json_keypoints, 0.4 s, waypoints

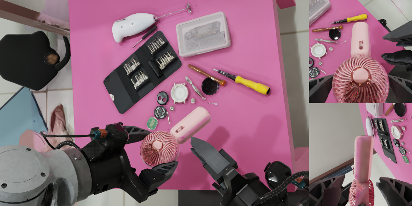R 226 22 162, 61 77 -17, -45 17 -87, 49. L 224 88 178, 15 -31 -94, -62 -77 15, 68. Camera 290 -201 701, 3 50 -87, 2 -87 -50
{"right": {"points": [152.3, -71.1, 182.5, 241.4, 15.8, 192.6, 209.9, 27.6, 132.0]}, "left": {"points": [206.2, 124.4, 290.9, 197.1, 53.5, 184.9, 251.6, 121.5, 171.4]}}

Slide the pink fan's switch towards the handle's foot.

{"right": {"points": [122.5, -107.9, 198.0, 211.7, -21.0, 208.3, 180.0, -9.3, 147.4]}, "left": {"points": [193.6, 185.3, 286.2, 191.9, 148.9, 169.4, 230.5, 176.3, 169.9]}}
